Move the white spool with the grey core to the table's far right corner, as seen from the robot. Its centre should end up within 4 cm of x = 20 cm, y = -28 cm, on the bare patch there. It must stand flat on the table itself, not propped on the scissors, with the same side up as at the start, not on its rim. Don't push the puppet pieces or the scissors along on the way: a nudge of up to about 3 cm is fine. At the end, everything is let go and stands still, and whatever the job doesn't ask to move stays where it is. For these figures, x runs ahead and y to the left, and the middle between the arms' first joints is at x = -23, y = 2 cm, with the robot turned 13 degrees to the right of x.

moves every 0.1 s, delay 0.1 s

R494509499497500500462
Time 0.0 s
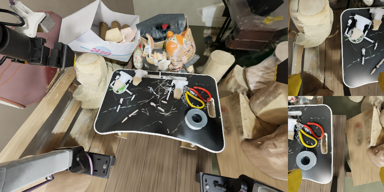C561 R587564293506589545599501486094 L430563318508588546598501482094

R487517499495500501462
R475534498489500502479
R468544497487501502500
R463552496485503501500
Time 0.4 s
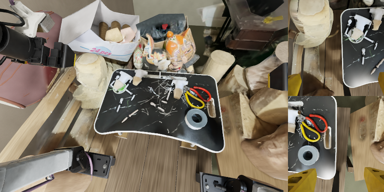C561 R581572293502593536599502490057 L430563318508588546598501482094

R462556497484505500500
R463557498484506500500
R465561501484507500500
R470564501484507501500
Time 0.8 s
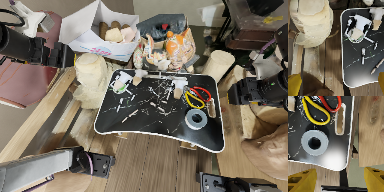C561 R566591290499599516600502492057 L430563318508588546598501482094

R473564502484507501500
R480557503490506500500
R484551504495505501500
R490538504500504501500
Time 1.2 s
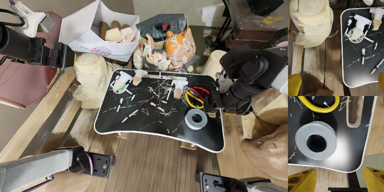C561 R557614290500600497599500488057 L430563318508588546598501482094

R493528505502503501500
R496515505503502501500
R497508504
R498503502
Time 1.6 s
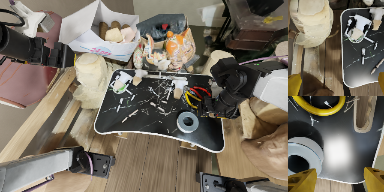C561 R556620291499600499599501487057 L430563318508588546598501482094

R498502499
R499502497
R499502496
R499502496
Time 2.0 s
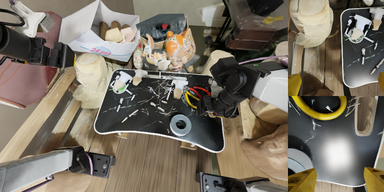C561 R556620291499600500599501486057 L430563318508588546598501482094

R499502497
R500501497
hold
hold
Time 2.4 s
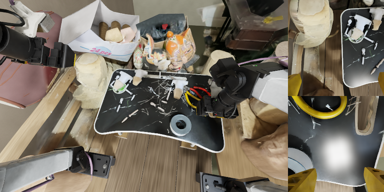C561 R556621291499600499599501486057 L430563318508588546598501482094

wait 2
R491500496
R482500492
R472500488
R467499486
R465497486
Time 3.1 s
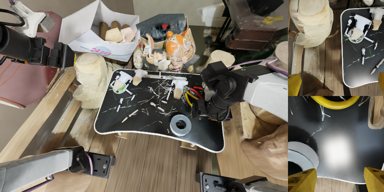C561 R548622287500600497599500489057 L430563318508588546598501482094

R465495486502504500500
R472494490503504501500
R478494492503505501500
R489494497503505501500
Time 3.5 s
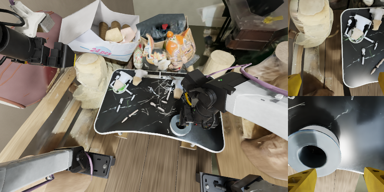C561 R538622283500600496599500490057 L430563318508588546598501482094

R495494500503504501500
R499494502503503501500
R499494502503501501500
R499494502
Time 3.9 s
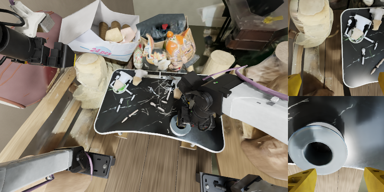C561 R536622282500600497599500486057 L430563318508588546598501482094

R500495502
R500496502
R500498501
hold
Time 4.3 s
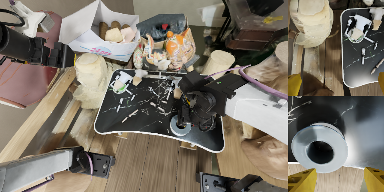C561 R536621282499600499599501486057 L430563318508588546598501482094

hold
R501508502
R502516503
R502521502
R501522502
R500521503
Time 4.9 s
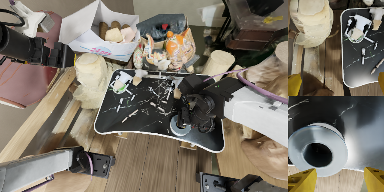C561 R536625281499600499599501486057 L430563318508588546598501482094

R501521503
R501520502499500499494
R501519502499500499494
R501518502499500499488
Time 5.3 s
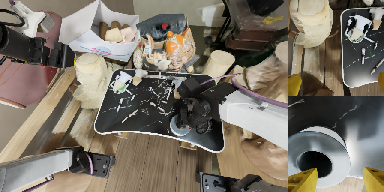C561 R536629282499600499599501486052 L430563318508588546598501482094

R501517502499500499490
R501516501499500499488
R501514501499500499492
R502512500498500499493
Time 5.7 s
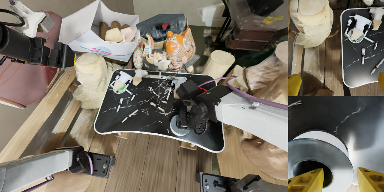C561 R536632282498600500599502486036 L430563318508588546598501482094

R502510500
R503508499498500499466
R502508498498500499467
R502507498498499499475
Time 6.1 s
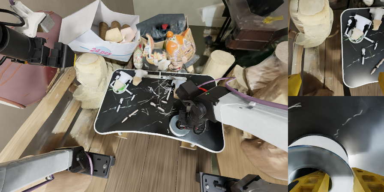C561 R536633283498600500599502486026 L430563318508588546598501482094

R502507498498499499475
R502507498498499499475
R502499498
R502492498
R502478498
R501465499
R500460501
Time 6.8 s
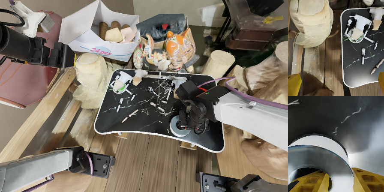C561 R536631282500600497599500486026 L430563318508588546598501482094

R500461502
R501471500
R502480498
R501485500
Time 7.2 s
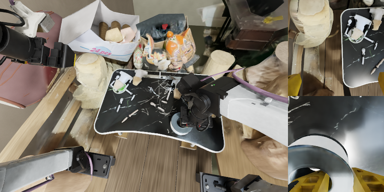C561 R536625282500600497599500486026 L430563318508588546598501482094

R500486502
R499486504
R499486505503500501490
R499488504503500501490
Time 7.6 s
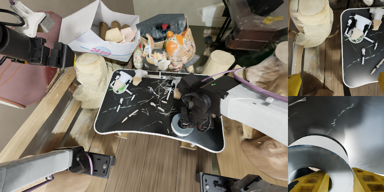C561 R536623282500600497599500487026 L430563318508588546598501482094

R499492503
R501497501
hold
hold
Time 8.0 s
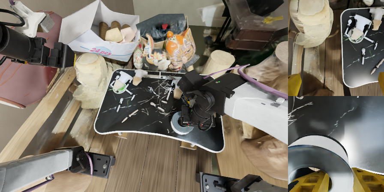C561 R536621282499600498599501487026 L430563318508588546598501482094

hold
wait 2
R505495511
R511490521
R523488541
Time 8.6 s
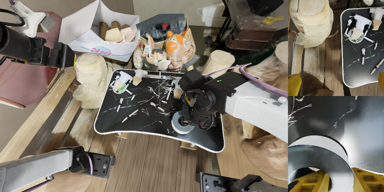C561 R537619286499600500599501485026 L430563318508588546598501482094

R533491554
R540500563497498499490
R543505565496496499490
R542509565496494499490
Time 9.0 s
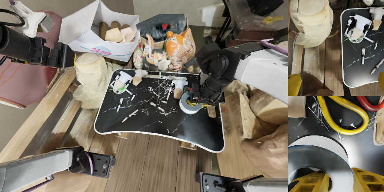C561 R550615308499600502598502481026 L430563318508588546598501482094

R541510565496494499490
R540511565496494500490
R540511565496494500490
R536519556495495500490
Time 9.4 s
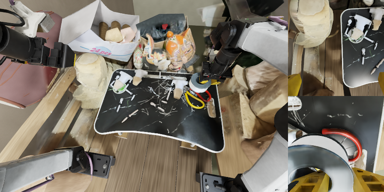C561 R565616334499600504598501482026 L430563318508588546598501482094

R531528547494495501490
R519537524492496501490
R509543509491497501490
R500538495491497502490
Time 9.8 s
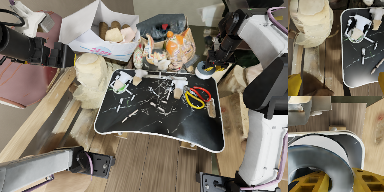C561 R575624349500600503599500484026 L430563318508588546598501482094

R497531496494498502490
R495525498497498501490
R496526497497499501490
R496525497497499502490
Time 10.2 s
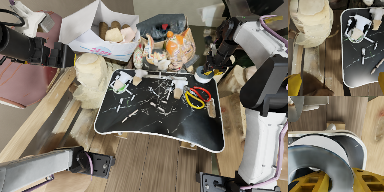C561 R575629347500600499599500486026 L430563318508588546598501482094

R496520499
R496516500499500501514
R496516498498500501511
R496514497498500501510
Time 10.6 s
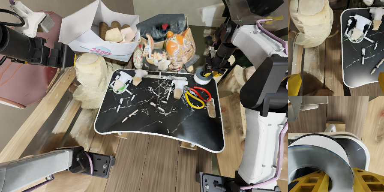C561 R575631348500600500599500486037 L430563318508588546598501482094

R496513497
R495513496
R496512497
R496507497
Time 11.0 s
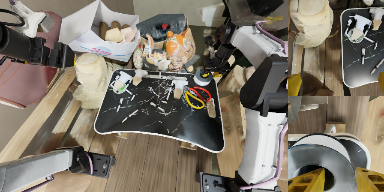C561 R575632347500600499599500486037 L430563318508588546598501482094

R497500499
R497491499
R498483500
R498473500
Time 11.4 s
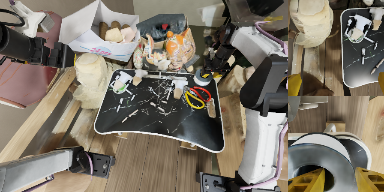C561 R575631348500600499599500486037 L430563318508588546598501482094

R498469497
R497470491499500501540
R497473486499500501540
R496478484500500501540
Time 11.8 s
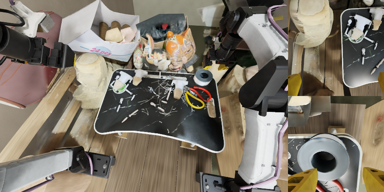C561 R575621349500600503599500486075 L430563318508588546598501482094

R497471488504500500519
R497471495506500500510
R498478500506500500500
R498488503504500500500
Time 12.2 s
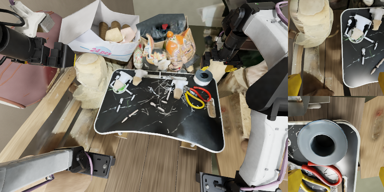C561 R575615345500600504599500486093 L430563318508588546598501482094

R498494501
R498494500
R498494500
R498494500
R498494500
R498494501
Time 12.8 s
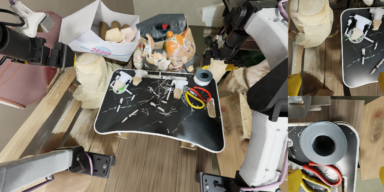C561 R575614346500600505599500486093 L430563318508588546598501482094

R498496501
R499498501
hold
hold
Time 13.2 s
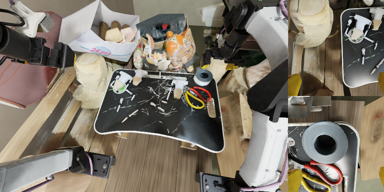C561 R574613346500600506599500486093 L430563318508588546598501482094

hold
hold
hold
hold
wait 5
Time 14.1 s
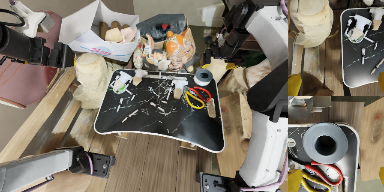C561 R574613346500600506599501486093 L430563318508588546598501482094

hold
hold
hold
hold
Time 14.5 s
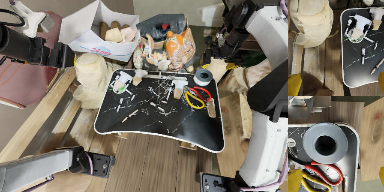C561 R574613346500600506599501486093 L430563318508588546598501482094

done
